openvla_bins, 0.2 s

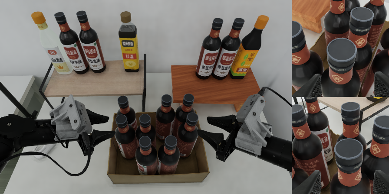R 166 82 501, -70 -20 69, 66 -57 50, 50. L -108 83 514, 80 3 61, 44 66 -61, 51. Camera 708, -4 -61 -79

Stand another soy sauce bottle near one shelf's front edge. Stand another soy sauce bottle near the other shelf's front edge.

119 127 140 133 117 103 139 138 131 142 134 133 136 139
